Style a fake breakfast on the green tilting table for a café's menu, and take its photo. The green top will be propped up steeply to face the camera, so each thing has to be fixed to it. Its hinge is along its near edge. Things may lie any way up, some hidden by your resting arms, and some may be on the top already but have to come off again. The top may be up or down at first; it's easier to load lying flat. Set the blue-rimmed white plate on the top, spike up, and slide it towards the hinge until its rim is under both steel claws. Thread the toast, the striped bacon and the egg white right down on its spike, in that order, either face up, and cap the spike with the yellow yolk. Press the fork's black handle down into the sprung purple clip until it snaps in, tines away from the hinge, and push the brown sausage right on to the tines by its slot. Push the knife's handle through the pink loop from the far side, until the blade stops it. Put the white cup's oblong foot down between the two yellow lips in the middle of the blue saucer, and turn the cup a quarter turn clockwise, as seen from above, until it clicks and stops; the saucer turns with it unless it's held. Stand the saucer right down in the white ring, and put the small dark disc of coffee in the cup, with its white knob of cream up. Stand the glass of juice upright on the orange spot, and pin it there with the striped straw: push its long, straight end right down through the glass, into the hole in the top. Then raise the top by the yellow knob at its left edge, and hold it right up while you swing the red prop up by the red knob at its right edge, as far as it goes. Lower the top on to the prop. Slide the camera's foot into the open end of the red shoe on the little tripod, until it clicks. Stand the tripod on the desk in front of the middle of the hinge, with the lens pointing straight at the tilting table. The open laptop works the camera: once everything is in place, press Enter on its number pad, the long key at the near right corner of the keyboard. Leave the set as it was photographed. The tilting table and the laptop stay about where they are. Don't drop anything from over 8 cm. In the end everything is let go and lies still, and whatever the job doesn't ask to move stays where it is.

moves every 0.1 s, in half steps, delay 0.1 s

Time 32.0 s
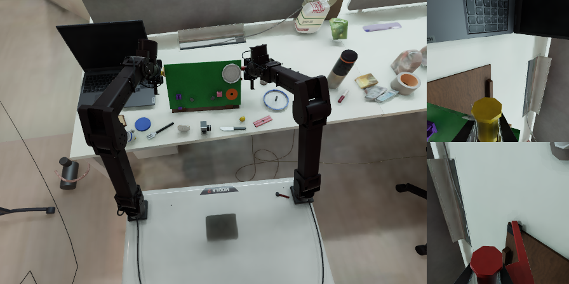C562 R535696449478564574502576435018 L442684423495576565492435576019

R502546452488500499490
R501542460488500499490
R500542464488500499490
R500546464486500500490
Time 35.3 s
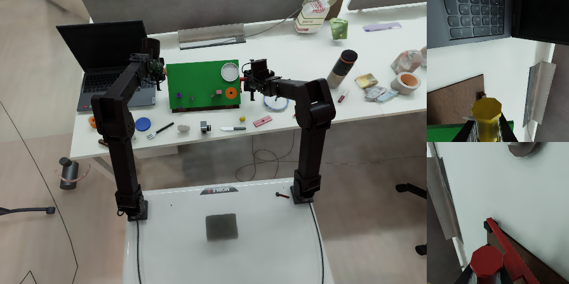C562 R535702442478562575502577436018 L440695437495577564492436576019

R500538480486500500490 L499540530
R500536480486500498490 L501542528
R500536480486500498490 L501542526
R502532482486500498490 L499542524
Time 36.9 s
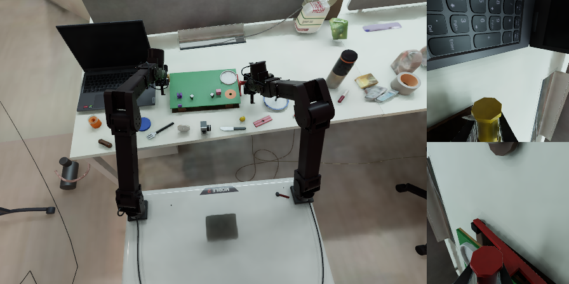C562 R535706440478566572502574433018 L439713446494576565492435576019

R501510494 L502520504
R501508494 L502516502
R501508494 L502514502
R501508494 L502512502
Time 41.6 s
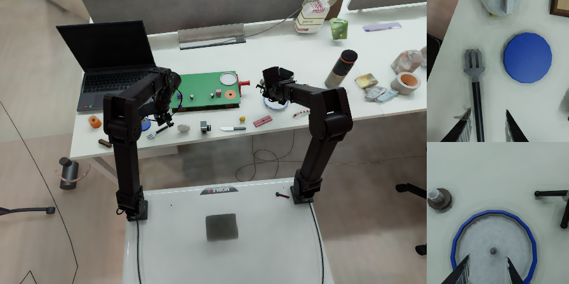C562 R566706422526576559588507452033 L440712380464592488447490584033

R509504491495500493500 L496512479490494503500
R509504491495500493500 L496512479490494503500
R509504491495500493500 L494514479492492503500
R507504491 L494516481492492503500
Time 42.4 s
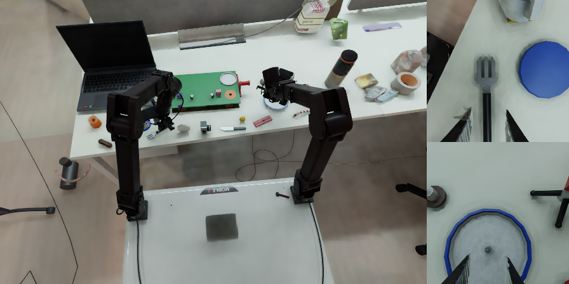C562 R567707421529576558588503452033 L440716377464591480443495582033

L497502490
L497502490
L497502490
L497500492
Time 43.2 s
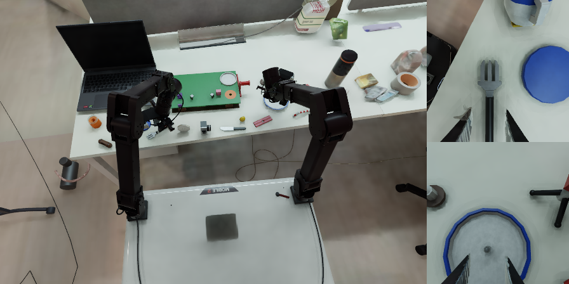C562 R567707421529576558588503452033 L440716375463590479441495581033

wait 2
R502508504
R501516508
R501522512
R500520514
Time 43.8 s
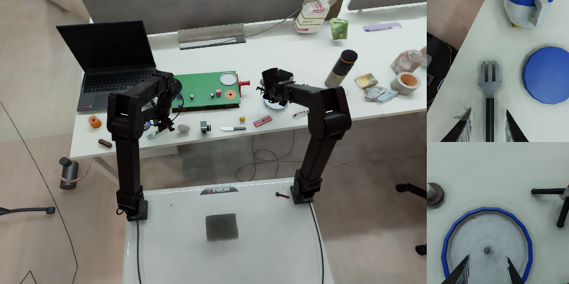C562 R567710421529577557588502453033 L440717375462590478441495581033

R501520512
R499520512
R499522512
R501520512
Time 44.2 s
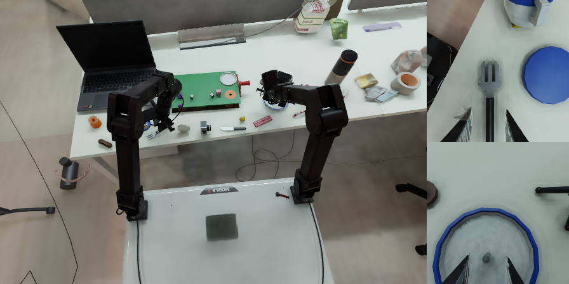C562 R568714423530577557588502452033 L440717375462590478441495581033

R499514510
R497508508
R495504505
R496502504
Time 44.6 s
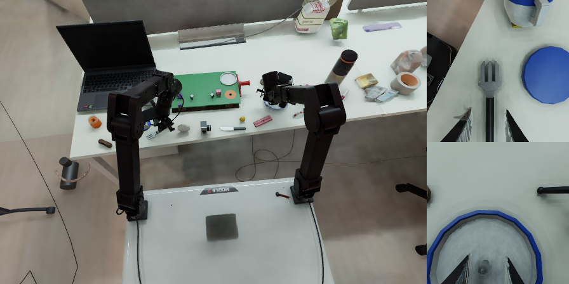C562 R569716424530576557587502452033 L440717375462590478441495581033

R494502503502500504467
R494502503502500504467
R496502502502500502482
R498500502500500502494
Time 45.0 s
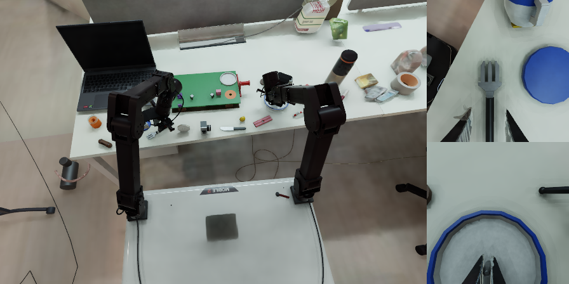C562 R569716424529576558588503452008 L440717375462590478441495581033

R498500500500500500494
R498500500500500500494
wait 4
R498474500500498500494
R496448500500494500494
R475416505502480500494
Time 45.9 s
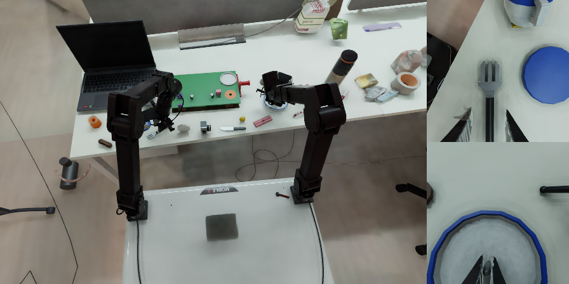C562 R568713424528577557588503453008 L440717375462590478441495581033

R457398509502466498494
R439418509500462498494
R435442509498464498494
R431462506498466498494
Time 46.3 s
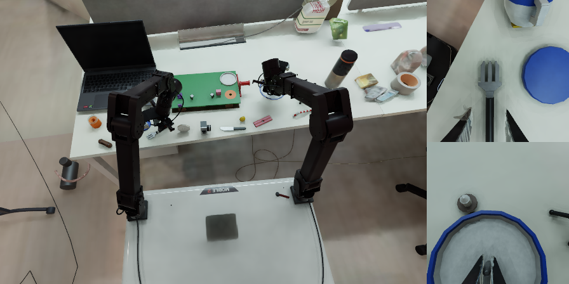C562 R557698425515577562596504472008 L440717375462590478441495581033

R433466508500466498494
R428474512500468498493
R428478514500468498493
R426484512500470500493
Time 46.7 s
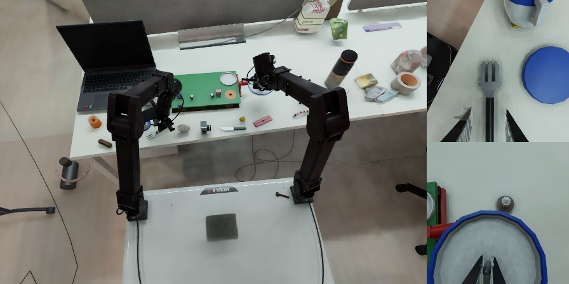C562 R543693427503577564600503492008 L440717375462590478441495581033

R426482512502470500493
R424484511502470500493
R424486511502470498493
R426486512502470498493
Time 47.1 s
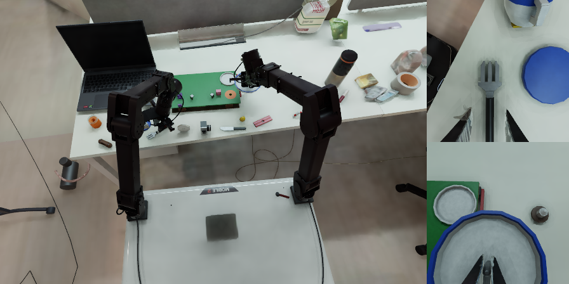C562 R528691428490577563599504511008 L440717375462590478441495581033

R426488512502470500493
R424486513502470500493
R424488513502468500493
R424490511502468500493
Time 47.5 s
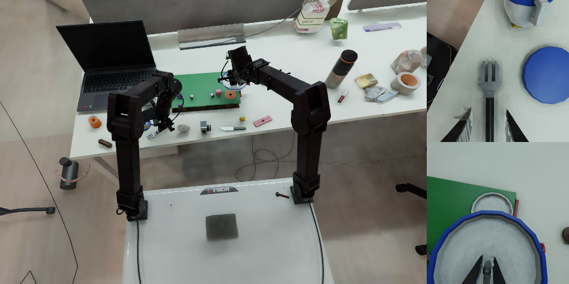C562 R513690430479577561596504529008 L440717375462590478441495581033

R424490509502468498493
R424492509502468498493
R424496509502468500493
R441500509502474500493
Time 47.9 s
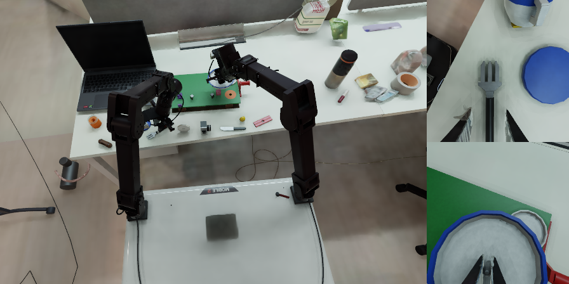C562 R498690431468577556588503547008 L440717375462590478441495581033

R455500505502478500493
R467496504502482500493
R471494505502484500493
R473496505502486502493
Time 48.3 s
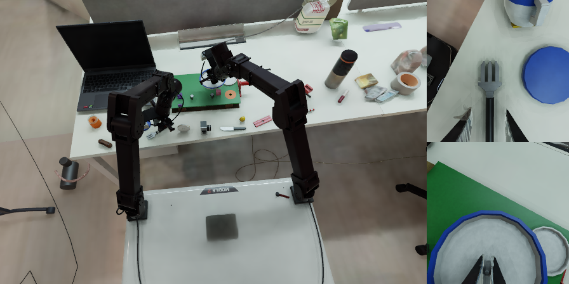C562 R492692432463577552583503556008 L440717375462590478441495581033

R473500503502486502493
R473500503502486502493
R473500503504486500493
R473502503504486500493
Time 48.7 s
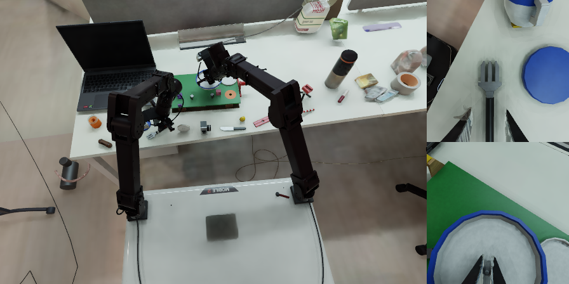C562 R487694432459577549579503561008 L440717375462590478441495581033

R475504503504486502493
R477504503502486502493
R477502507504486502493
R477504505504486502493
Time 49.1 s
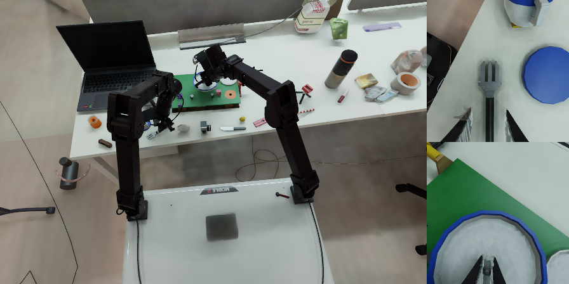C562 R484697433456577546574503567008 L440717375462590478441495581033

R479508504502486502493
R481508504504486504493
R484508502504488504493
R485508504504490504493
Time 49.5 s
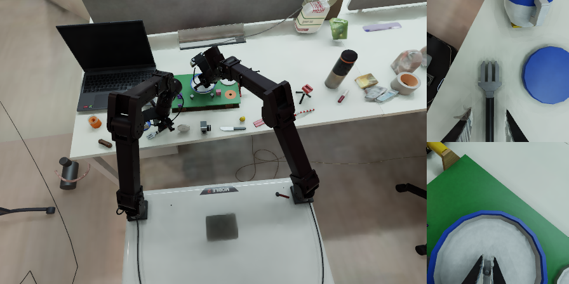C562 R481701432453577543570503571008 L440717375462590478441495581033

R489508505504490502493
R491506505504492502493
R493502505504492502493
R493504505504492502493
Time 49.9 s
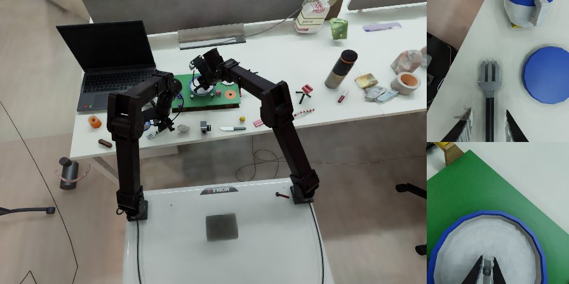C562 R480704432452578541567503574008 L440717375462590478441495581033

R493504505504492504493
R494500503504494504493
R496494504504496504493
R495490505
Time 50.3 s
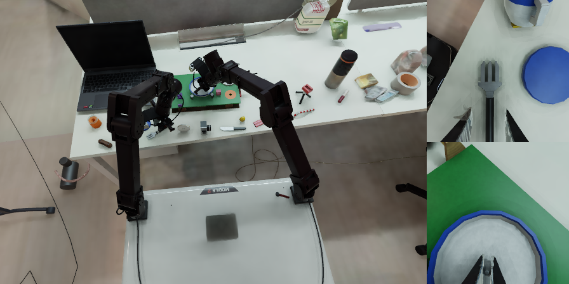C562 R480707432451577540566503575008 L440717375462590478441495581033

R495488505
R495486505
R495486505
R498488504
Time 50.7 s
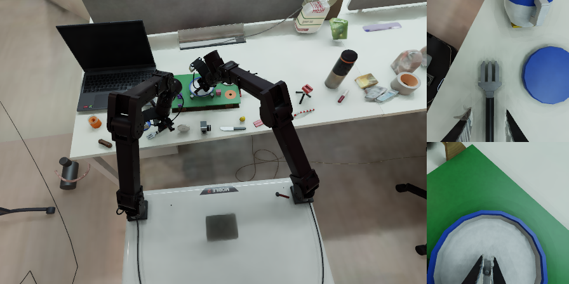C562 R480706432450577540565503576008 L440717375462590478441495581033

R498492502
R498494500
R500494500
R500496500
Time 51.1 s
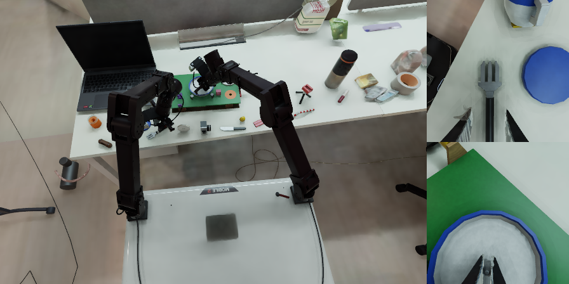C562 R479706433449576540565503576008 L440717375462590478441495581033

hold
hold
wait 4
R500506500
R502512500
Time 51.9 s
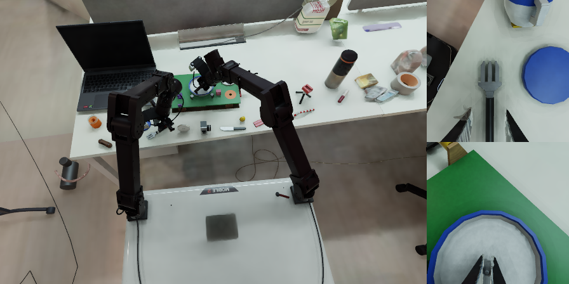C562 R479706433449576540565503576008 L440717375462590478441495581033

R502510500
R500508498
R498508496
R499506490
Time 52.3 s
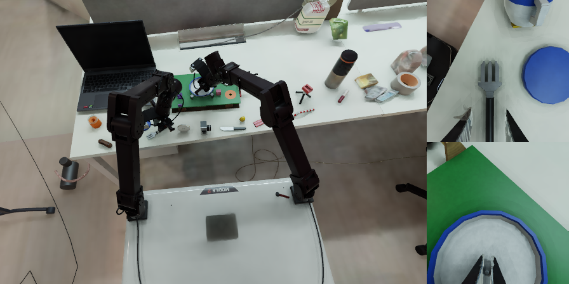C562 R480708432449576540565503576008 L440717375462590478441495581033

R498502486
R497500488
R497500490
R499500488
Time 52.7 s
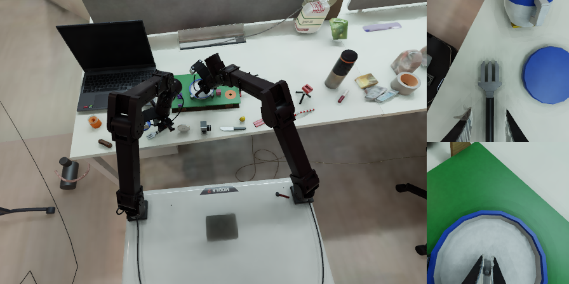C562 R480708430449576540564503577008 L440717375462590478441495581033

R499500490
R499500490
R501500488
R501502490
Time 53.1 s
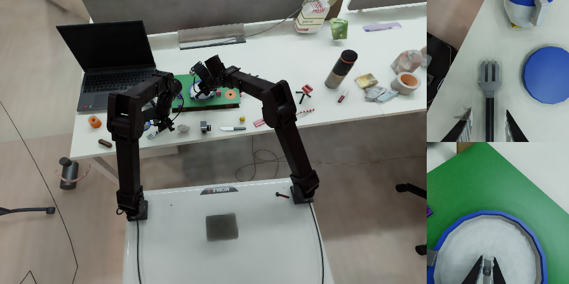C562 R480708428448575540564502577008 L440717375462590478441495581033

R501504492
R501504492
R501504492494502497493
R501504492
R500500500500500500493
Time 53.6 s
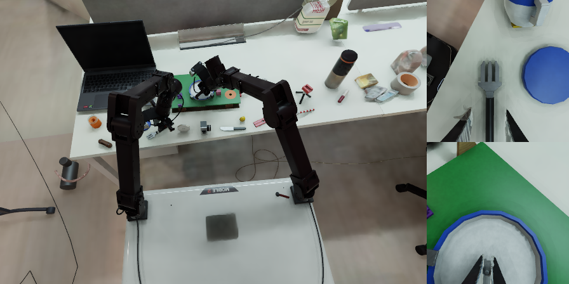C562 R480708428449575542564501577008 L440717375462590478441495581033

hold
hold
hold
R500500500500500500516 L498508500
R500500500500500500516 L498516500
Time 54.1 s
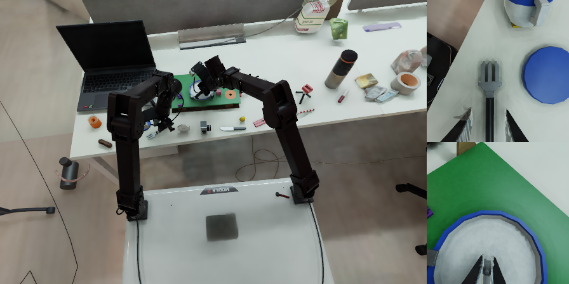C562 R480708428449575541564502577011 L439717375462590478441495581033

R507478495500500500512 L498520500
R513460489 L498520500500500498500
R523450476500492500500 L496520500
R530456463500484500500 L498522500
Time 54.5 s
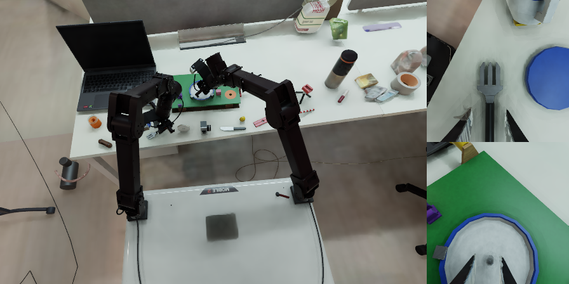C562 R481700426447574542563502578023 L439720375463590478441495581033

R536484450498478500506 L500516500
R539504442498474500506 L502510500
R537518440500472502508 L502506500
R535518442504472504506
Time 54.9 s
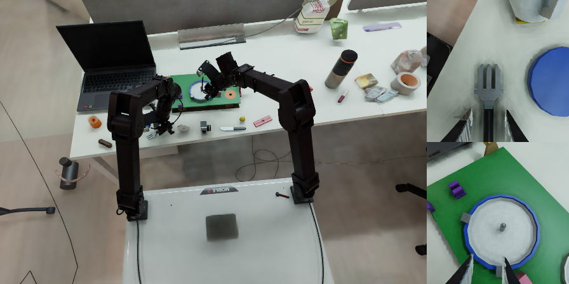C562 R490698415440574532551504586030 L438722375463590478441495581033

R533518443504474504507 L500504500498500498467
R533520443504474504505 L500504500498500498467
R533522443504474504507 L504504500498500498482
R533524441504474504505 L504504498498500498491
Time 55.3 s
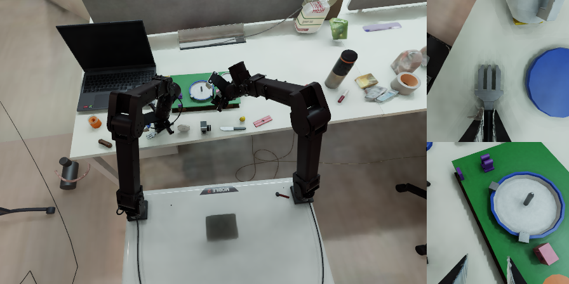C562 R497701403434571523537505593039 L438722375462590478441495581010

R526518453502478504505 L504504498500500498491
R520516462502482502500 L504504500500500498491
R515512472502486502500 L502486500500502500491
R513512475500488502500 L502468500500506500491
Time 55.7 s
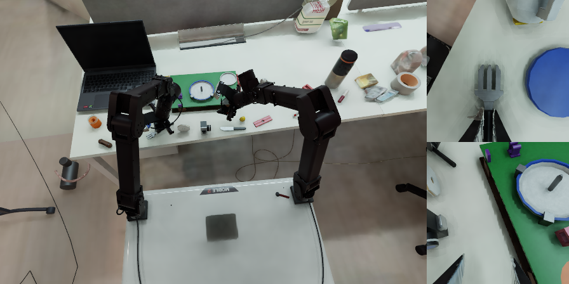C562 R503704394430569516526504596044 L438722375463590478441495581010

R511512477500490500500 L505458507500520500491
R511514477500490500500 L502452514500532502491
R511514477500490502500 L503458523502540502491
R513514477500490502500 L503462527502542504491
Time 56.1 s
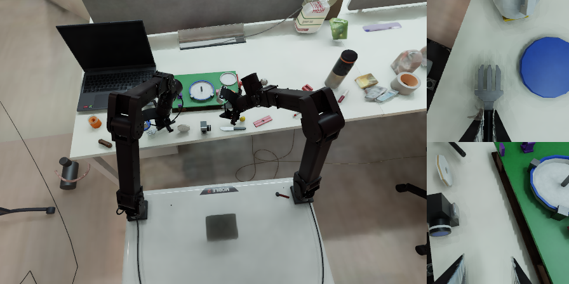C562 R505705390428569512520504598044 L440716377461591483455497589010

R511512477500490502500 L506468533502544504491
R511512477500490500500 L508470537502546504491
R511514477498490500500 L507472541504546504491
R511516477498488500500 L509476543504544504491
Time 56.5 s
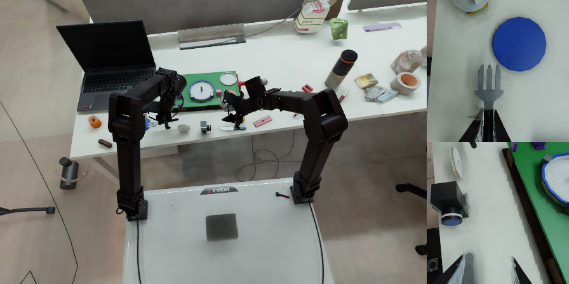C562 R507706387427568509515503599044 L441712382458591494481498598010

R511520475498488502500 L511476546504544504491
R511520473496488502500 L511478548504544504491
R509520475498488502500 L511480548502546504491
R507520475498488502500 L511480548504546504491
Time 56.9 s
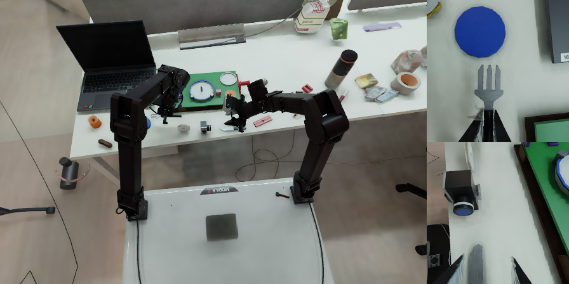C562 R509708383426567505509503600044 L443710390459591506508498600010

R503524478498488502500 L512480550504544504491
R500524482498488502500 L514478552504544504491
R498530484498490500500 L514478552505544507491
R496532485496490500500 L514478550505544507491
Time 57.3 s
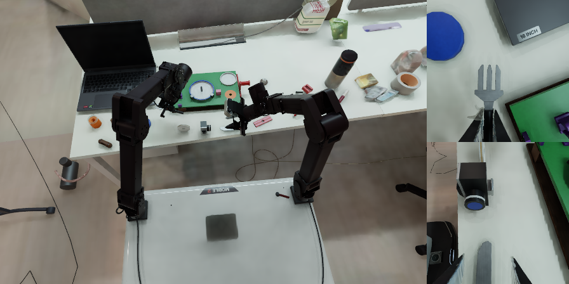C562 R510711380425566501503503600044 L445708399462591516536498593010

R495524489496494500500 L512478550504544504491
R497514492 L512478550504542504491
R499510494 L511482542504536502491
R499510492 L510484535504530502491
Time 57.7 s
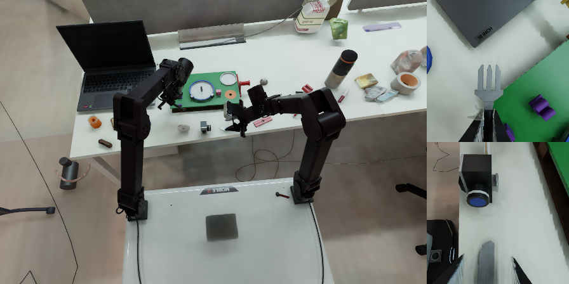C562 R510713380425566499501502600044 L447706407467591526559499581010

R501510492 L508484533506526503491
R501510492 L508482533506524501491
R501508492 L508482531506524501491
R501506494 L508482531504524500491
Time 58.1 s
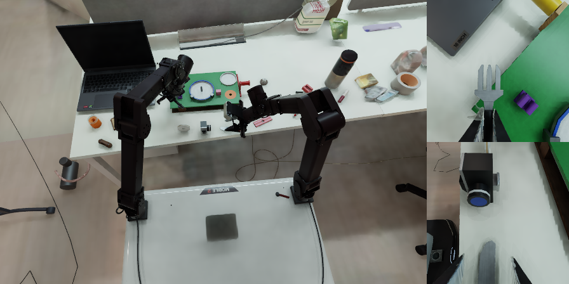C562 R510714379425566498501503600044 L449705412471591531571499570010

R500504496 L508484533504524500491
L508484533506524501491
L508484531506524501491
L510482533506524501491
